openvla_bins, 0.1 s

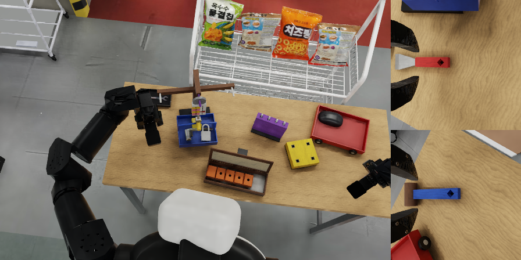R 675 168 1314, 32 16 94, -54 -78 31, 51. L -176 -17 1379, -5 26 96, -98 20 -10, 47. Camera 1328, 2 -39 -92

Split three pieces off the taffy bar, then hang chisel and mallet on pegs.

130 128 135 128 130 127 135 128 127 135 128 128 128 130
